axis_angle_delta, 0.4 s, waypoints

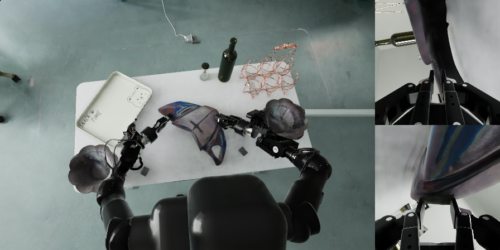R 458 -127 75, 60 68 -42, -39 71 59, 38. L 477 119 76, 67 -72 -19, -3 23 -97, 14. Camera 74 49 1166, 31 -1 -95, -8 -100 -1

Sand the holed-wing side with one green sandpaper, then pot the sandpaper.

right position: 0.4 -0.7 -0.7; rotation: 0.82 0.57 -0.10 6.1; gripper: 0.0
left position: -0.5 0.0 -1.0; rotation: 0.90 0.37 -0.23 1.9; gripper: 0.0
